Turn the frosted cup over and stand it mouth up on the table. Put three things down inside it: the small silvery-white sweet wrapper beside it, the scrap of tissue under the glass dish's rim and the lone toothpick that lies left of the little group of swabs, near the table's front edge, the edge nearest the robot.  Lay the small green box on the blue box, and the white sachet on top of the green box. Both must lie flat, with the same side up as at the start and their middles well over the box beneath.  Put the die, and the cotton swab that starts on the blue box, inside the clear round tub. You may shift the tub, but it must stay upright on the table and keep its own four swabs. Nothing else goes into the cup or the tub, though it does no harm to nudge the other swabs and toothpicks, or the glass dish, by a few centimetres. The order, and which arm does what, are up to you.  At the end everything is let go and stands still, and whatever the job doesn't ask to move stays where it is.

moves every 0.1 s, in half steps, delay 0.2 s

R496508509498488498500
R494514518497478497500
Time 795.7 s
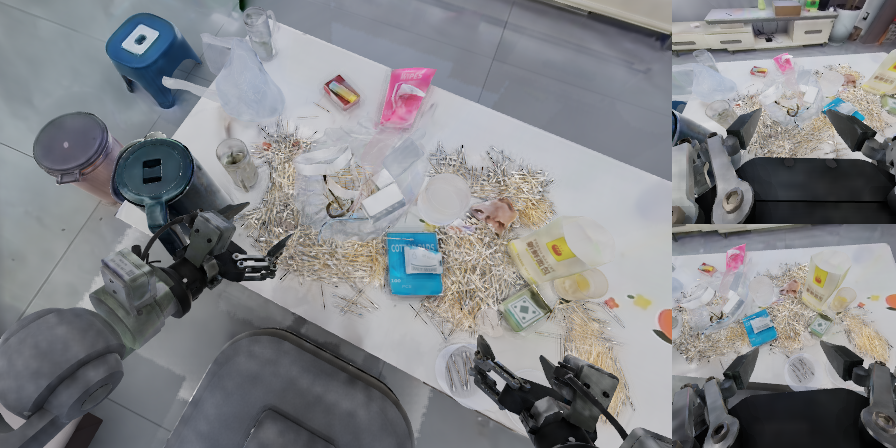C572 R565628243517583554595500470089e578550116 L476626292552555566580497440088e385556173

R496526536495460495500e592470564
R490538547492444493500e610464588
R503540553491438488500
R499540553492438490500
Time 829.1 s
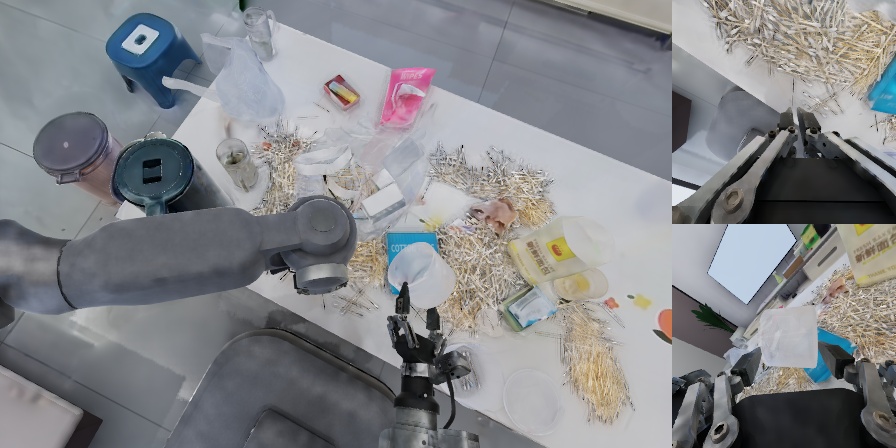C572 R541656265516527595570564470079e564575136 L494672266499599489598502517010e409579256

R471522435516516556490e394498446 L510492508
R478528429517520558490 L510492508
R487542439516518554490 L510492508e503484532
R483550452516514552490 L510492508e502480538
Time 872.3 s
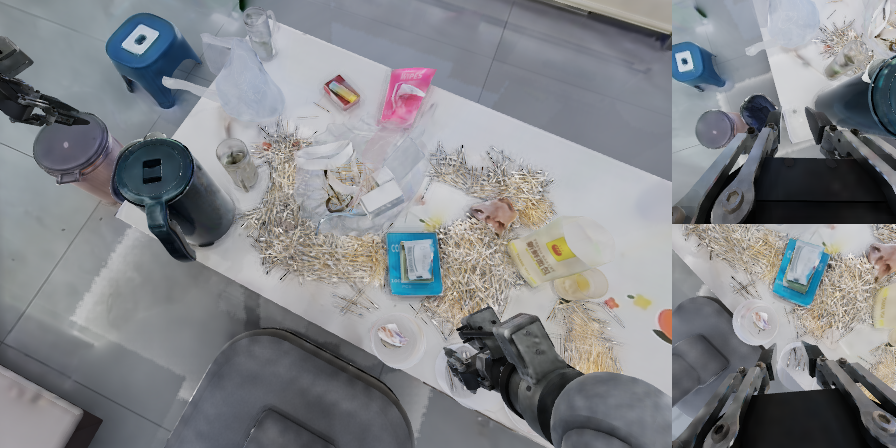C572 R556650242494598520589496546038e616511194 L387630340530591530574498433033e356497253

R641464491515534503500
R646466492515536503500
R645466490515536503500
R639466492515534501500e474502381
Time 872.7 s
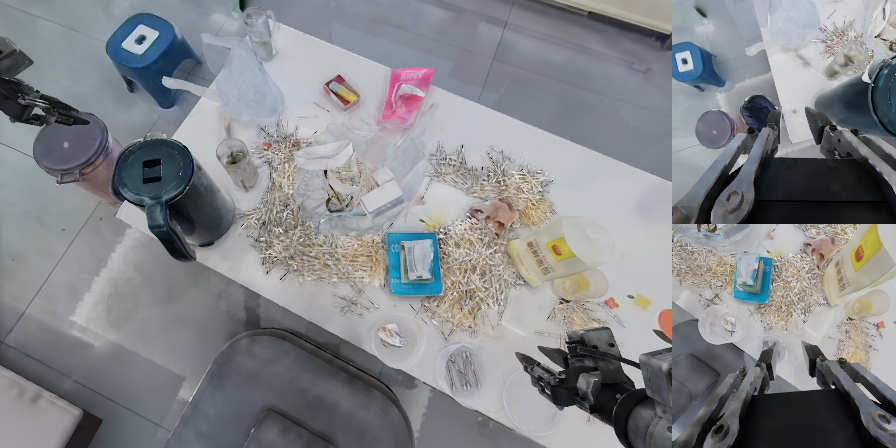C572 R583643240496595530597496523038e619503165 L387630340530591530574498433033e356497253

R631468491513532501500
R593476494508522500500
R565484496506514499500
R527492502504506501500
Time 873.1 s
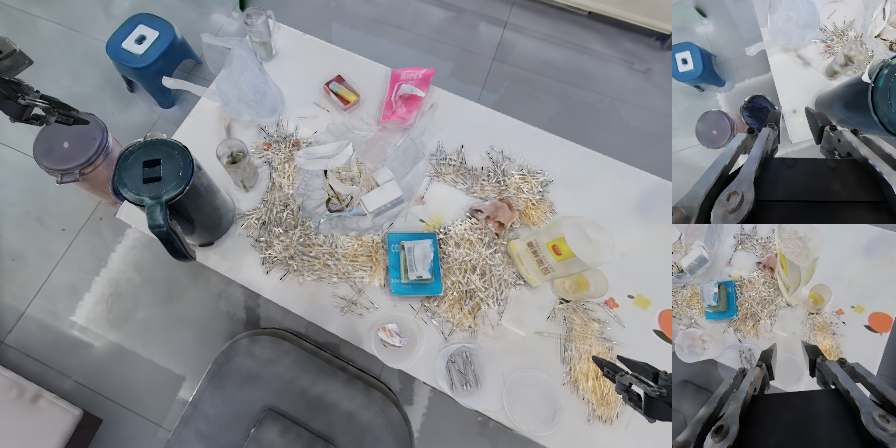C572 R608637238502592538600498501038e614502144 L387630340530591530574498433033e356497253

R513496501
hold
hold
hold
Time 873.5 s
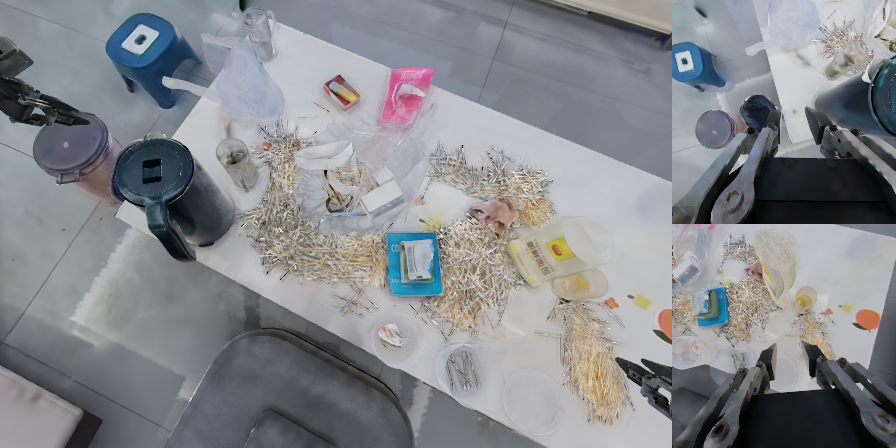C572 R614636238503592540600498497038e613503141 L387630340530591530574498433033e356497253

hold
L502518498
L501536496500502500500
L503578487498504500500
L501606485498506502500
L502620479498506502500
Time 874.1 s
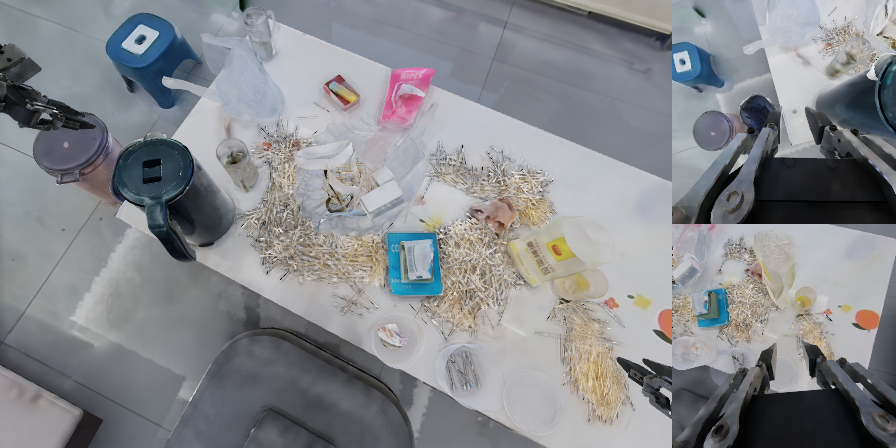C572 R614635238503591540600498497038e613503140 L387635340530590530573498432033e357500255

L498620482500504500500
L494610483498504500500
L493598485
L492566492500502502500
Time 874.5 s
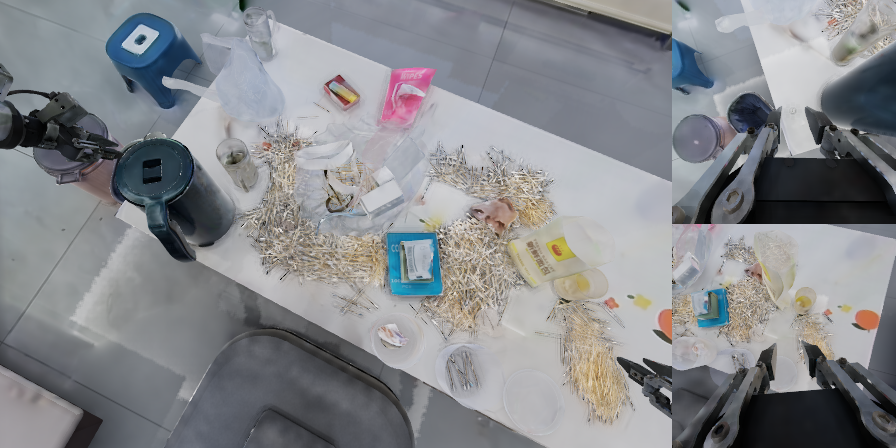C572 R614635238503591540600498497038e613503140 L389658337532590529570498429033e361514262

L492542493
L491518498
L498506498
hold
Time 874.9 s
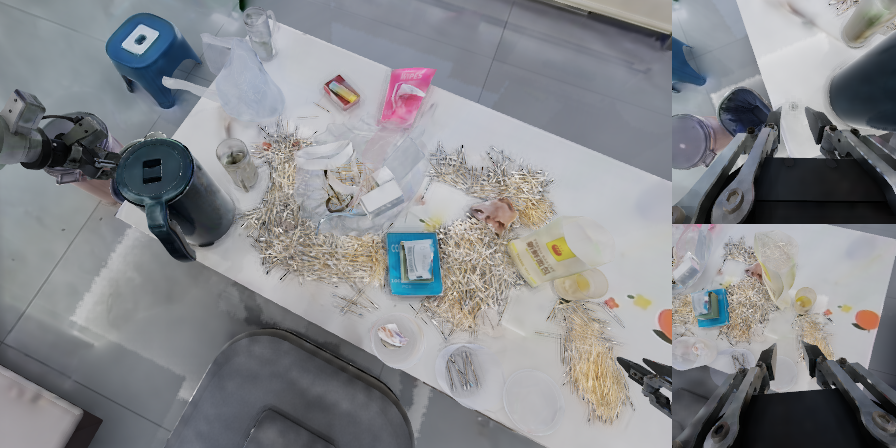C572 R614635238503591540600498497038e613503140 L389670336532591528569498428033e364524266

hold
L506528501
L513554503
L516574500
L509580504
